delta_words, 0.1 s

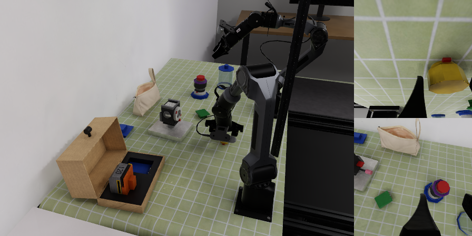R 174 486 1372, -67 72 18, 17 -8 98, 53. L 187 718 1043, 12 92 36, -95 1 30, 59. Camera 745, 0 52 86, 100 0 0

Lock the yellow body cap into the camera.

R left 1 up 1 away 1 tipaway 0 open 1 L open 1
